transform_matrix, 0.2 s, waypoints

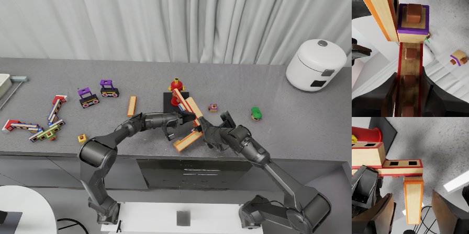R 259 -87 142, 48 40 -78, -54 -56 -62, 54. L 341 -48 138, 21 -97 -10, 63 22 -75, 31. Camera -145 11 870, 55 1 -83, 3 -100 0
right matrix: 0.688 -0.543 0.481 0.259 -0.724 -0.561 0.402 -0.087 0.052 -0.625 -0.779 0.142; gripper: 0.054
left matrix: -0.749 0.629 0.208 0.341 -0.090 0.215 -0.972 -0.048 -0.657 -0.747 -0.105 0.138; gripper: 0.031

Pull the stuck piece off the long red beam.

right matrix: 0.737 -0.425 0.526 0.243 -0.655 -0.641 0.400 -0.106 0.168 -0.639 -0.751 0.181; gripper: 0.056
left matrix: -0.749 0.628 0.210 0.342 -0.091 0.216 -0.972 -0.048 -0.656 -0.748 -0.104 0.138; gripper: 0.000
